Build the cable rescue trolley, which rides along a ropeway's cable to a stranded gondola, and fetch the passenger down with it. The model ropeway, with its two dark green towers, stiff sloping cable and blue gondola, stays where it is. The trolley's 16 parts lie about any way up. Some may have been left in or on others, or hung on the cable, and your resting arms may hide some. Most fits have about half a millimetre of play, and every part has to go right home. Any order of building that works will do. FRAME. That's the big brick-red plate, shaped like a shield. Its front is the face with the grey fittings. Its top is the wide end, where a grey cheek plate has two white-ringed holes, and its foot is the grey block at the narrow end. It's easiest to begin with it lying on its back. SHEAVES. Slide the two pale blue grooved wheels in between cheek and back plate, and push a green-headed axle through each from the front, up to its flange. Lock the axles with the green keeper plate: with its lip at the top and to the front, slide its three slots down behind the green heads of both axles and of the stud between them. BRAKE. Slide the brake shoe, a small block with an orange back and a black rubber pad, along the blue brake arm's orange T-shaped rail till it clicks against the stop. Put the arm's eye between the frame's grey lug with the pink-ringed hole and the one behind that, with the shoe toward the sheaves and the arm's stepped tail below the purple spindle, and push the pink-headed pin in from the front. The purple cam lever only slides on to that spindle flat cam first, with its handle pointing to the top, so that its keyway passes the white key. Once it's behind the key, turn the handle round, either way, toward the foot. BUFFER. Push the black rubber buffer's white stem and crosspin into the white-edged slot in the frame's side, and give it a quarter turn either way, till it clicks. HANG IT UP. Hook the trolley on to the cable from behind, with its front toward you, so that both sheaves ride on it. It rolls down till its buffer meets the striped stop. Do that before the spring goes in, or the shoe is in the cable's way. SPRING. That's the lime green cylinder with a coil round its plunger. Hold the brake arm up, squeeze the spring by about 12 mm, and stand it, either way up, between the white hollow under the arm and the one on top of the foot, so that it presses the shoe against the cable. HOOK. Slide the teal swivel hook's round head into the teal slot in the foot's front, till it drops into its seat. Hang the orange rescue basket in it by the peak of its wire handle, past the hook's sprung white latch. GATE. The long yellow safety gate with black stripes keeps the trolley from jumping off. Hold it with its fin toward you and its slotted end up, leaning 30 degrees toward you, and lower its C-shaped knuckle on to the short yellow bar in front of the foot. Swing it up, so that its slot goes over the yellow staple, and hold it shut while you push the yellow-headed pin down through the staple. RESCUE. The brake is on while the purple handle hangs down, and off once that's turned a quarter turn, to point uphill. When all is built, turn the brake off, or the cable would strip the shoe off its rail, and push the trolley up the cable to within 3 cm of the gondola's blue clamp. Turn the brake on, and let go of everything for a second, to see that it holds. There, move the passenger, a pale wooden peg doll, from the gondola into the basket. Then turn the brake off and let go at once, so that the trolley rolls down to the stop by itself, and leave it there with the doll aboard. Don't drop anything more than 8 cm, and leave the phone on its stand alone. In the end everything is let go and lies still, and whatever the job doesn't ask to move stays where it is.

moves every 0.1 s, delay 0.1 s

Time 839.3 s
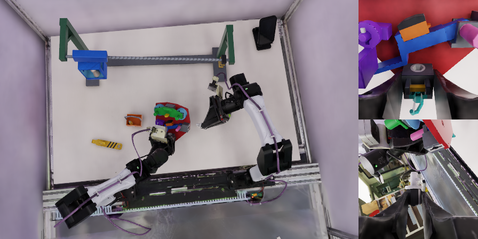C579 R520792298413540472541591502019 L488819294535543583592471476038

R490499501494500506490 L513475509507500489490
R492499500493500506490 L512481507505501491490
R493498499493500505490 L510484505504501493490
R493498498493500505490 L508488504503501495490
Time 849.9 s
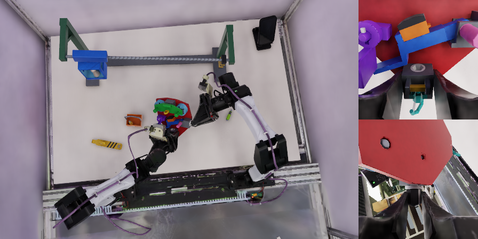C579 R511795301410534471537593495019 L491813297538534586590464474038

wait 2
R500500498505497498490
R499500498512494496490
R499499498519492494490
R499500499524490493490
R499502499526489492490 L499503500
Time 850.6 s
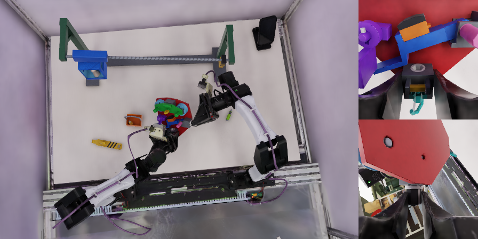C579 R511794301413539471540592504019 L492812297539534586589464474038

R500502499527489492490 L499504500
R500502499527489492490 L499504500
R500502499528489492490 L499504500
R499502500528488492490 L499504500
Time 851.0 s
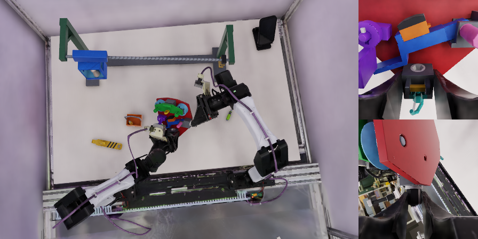C579 R511794300418552474545585528019 L492812297539534586589463473038

R499502500528488492490 L499503500
R499502500528488492490 L498503500
R499502500527488492490 L498503500
R498502501527488493490 L498503501
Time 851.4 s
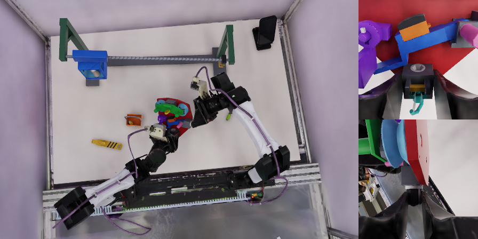C579 R511794300425563481547572551019 L492812297540534585589463473038

R498502501527488493490 L498503501
R497502501527488493490 L497503501
R497502501527488492490 L498503501
R497502501526489492490 L498503501
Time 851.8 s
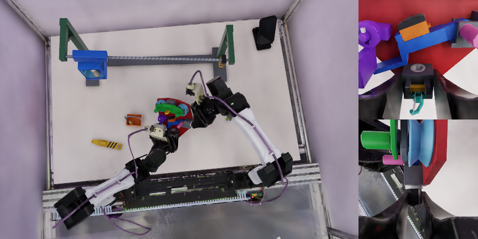C579 R511793300432573492546550574019 L492812297540534585589463473038

R497502501526489493490 L498503501
R497502501526489493490 L498503501
R497502501526488493490 L498503501
R497503501526488493490 L497503501
